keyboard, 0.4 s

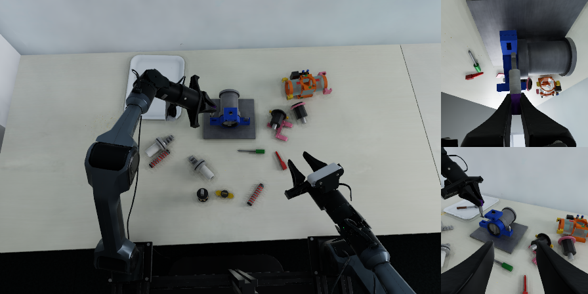R 219 783 245, -44 23 87, 90 2 44, 43. L -17 859 437, 70 71 3, -2 -1 100, 12. Camera 993, 1 94 34, 100 -1 0

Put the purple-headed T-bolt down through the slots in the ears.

R> x1 L> a1 f2 x12
